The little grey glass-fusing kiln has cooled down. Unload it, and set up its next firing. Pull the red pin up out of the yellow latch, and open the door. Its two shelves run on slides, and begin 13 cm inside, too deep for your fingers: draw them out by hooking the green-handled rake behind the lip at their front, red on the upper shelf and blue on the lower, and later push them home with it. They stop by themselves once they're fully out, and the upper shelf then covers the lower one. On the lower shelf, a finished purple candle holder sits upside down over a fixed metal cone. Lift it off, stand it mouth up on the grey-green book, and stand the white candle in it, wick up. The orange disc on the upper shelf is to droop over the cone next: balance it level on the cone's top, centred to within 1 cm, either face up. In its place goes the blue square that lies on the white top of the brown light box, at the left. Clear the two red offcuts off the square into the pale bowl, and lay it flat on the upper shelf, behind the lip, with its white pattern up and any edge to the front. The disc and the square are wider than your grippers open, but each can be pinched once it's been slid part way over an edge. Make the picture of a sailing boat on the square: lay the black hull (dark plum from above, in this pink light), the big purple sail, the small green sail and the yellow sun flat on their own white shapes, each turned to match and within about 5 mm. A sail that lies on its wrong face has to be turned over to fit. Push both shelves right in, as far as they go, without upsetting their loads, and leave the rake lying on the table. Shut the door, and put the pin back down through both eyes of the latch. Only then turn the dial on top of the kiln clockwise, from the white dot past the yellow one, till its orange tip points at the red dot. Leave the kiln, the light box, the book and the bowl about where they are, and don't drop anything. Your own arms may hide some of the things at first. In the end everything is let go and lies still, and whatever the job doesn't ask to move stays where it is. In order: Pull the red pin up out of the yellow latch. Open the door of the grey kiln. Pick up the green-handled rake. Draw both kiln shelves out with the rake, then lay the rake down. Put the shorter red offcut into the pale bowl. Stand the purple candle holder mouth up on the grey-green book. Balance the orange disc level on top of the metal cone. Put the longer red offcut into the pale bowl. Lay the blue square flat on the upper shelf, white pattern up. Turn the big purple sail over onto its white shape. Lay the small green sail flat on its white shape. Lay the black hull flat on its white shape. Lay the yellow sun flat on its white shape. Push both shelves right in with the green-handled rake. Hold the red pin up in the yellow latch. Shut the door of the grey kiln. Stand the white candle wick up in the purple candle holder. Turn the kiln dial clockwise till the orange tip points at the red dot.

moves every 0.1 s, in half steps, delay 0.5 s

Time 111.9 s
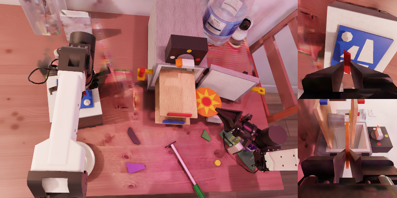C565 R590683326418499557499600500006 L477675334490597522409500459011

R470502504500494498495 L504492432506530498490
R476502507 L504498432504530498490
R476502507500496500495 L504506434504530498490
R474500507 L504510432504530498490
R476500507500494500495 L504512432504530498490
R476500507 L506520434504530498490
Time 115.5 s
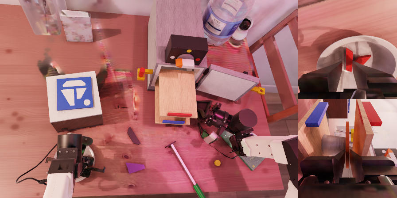C565 R564685332409499542499600500011 L478711283504597523402499520018

L504496502
L506496502
L506476502
L506454502
R506498496 L506434502
R510500495 L504426496
R510500497 L504444494
R519502491 L506454492
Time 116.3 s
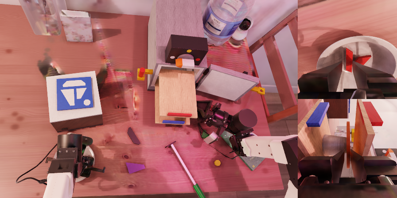C565 R565685332409499542499600500011 L478710283504597523402499520018

R529504486 L506454494
R537502482 L504466498
R537500482 L504486496
R533498484 L506496496
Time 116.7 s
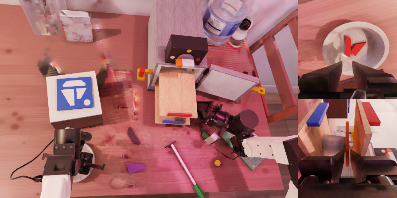C565 R566684331409499542499600501011 L478699284504597524402499520018

R523500489 L506496500
R519500491 L506496500
R517502491 L504496500
R516502493 L504496500
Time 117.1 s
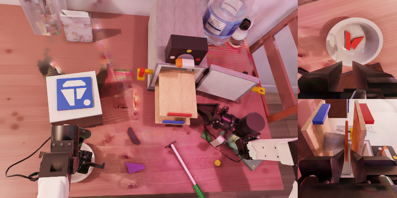C565 R571684329409499542499600501011 L478692283504597523402499520018

R514500493 L506496500
R514500493 L506496500
R514500493 L504496500
R512502495 L504496500
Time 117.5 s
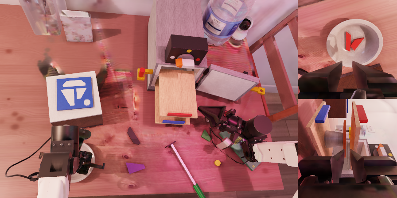C565 R575683327409498542499600502011 L478692283504597523402499520018

R506504496 L506496500
R502506498 L506496500
R502506498 L506496500
R502506498 L506496500
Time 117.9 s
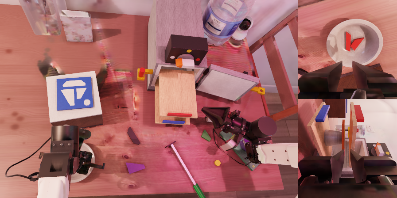C565 R578682325409498542499600502011 L478692283504597523402499520018

R502506498 L504496500
R502506500 L504496500
R502506500 L506496500
R502506500 L506496500
R502506498 L504496500
R500506500 L504496500
R500504500 L506496500
R500504500 L506496500
R500506498 L506496500
R500506498 L504496500
R500504500 L504496500
R500504500 L506496500
R500504500 L506496500
R502508496492500494540 L495478520506498496492
R504512494489500487540 L486460539508496496492
R504518492487498481532 L479450555510494497490
R506524492483498479513 L479454557510494495491
R507524490483498477500 L477458557510496495494
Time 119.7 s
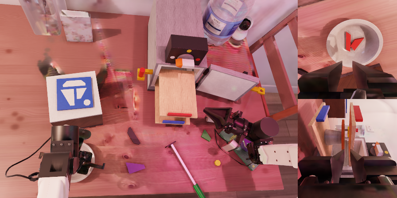C565 R579682325409498542499600502011 L478692283504597523402499520018

R507524488481498475500 L477464559510496497500
R507526488481498475500 L475468561510494497500
R507526488481498475500 L474470565512494495500
R505522490487498483500 L486482539508496494500
